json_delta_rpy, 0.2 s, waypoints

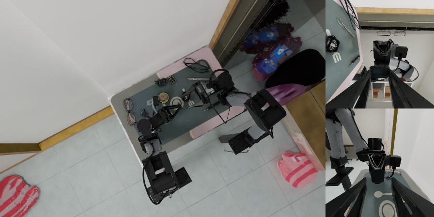R 295 -24 165, 2 100 1, 100 -2 0, 54. L 293 21 154, 5 -100 -1, 3 0 100, 40. Camera 193 158 1288, 11 -7 -99, -50 -86 0

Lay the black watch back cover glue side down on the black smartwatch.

{"right": {"position": {"x": -2.7, "y": 0.5, "z": -4.1}, "rotation": {"roll": -0.1, "pitch": 0.7, "yaw": 0.8}, "grip": 0.54}, "left": {"position": {"x": -2.3, "y": -0.6, "z": 4.6}, "rotation": {"roll": -0.4, "pitch": -1.2, "yaw": -2.4}, "grip": 0.38}}
